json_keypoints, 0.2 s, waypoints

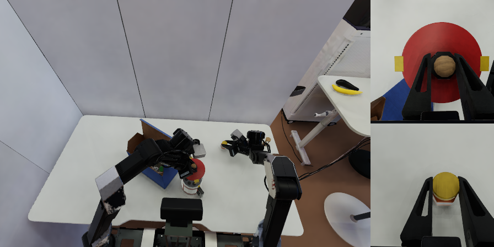R 462 -218 55, 55 65 -52, 76 -65 -2, 28. L 248 -41 206, 16 -58 -80, -96 -27 0, 28. Camera -45 -3 853, 62 1 -78, 5 -100 3
{"right": {"points": [396.7, -296.2, 117.5, 444.0, -201.9, 55.3, 480.8, -233.5, 54.3]}, "left": {"points": [228.2, 29.3, 301.7, 224.6, -47.3, 206.3, 270.7, -34.2, 206.1]}}

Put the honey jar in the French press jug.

{"right": {"points": [361.0, -281.7, 140.4, 415.7, -191.0, 81.0, 444.0, -215.3, 81.6]}, "left": {"points": [228.1, 29.2, 301.7, 238.0, -43.5, 206.2, 257.2, -38.0, 206.1]}}
